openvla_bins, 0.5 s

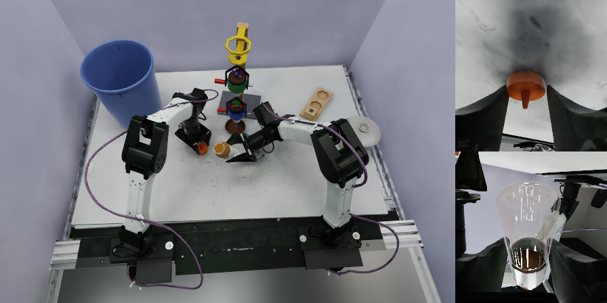R -3 9 940, -84 46 28, 39 88 -29, 51. L -103 -14 1077, 0 47 88, 68 -65 35, 48. Camera 957, 0 -47 -88

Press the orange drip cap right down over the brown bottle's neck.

128 128 128 128 128 128 29 129 106 94 138 133 128 12
